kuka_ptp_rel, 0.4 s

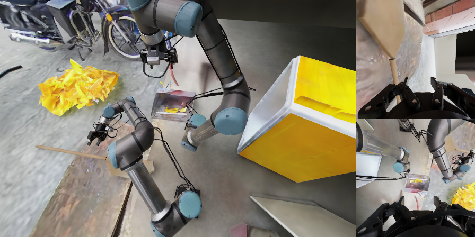R joints 75 -110 59 -42 -108 68, 219 -257 830, -2 -32 -95, 99 11 -6, 87. L joints 44 -31 50 -61 -36 -49, 727 -2 300, 28 87 -40, 19 36 91, 69. Camera 63 264 1239, 8 -53 -85, -99 -16 0

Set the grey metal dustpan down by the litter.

END
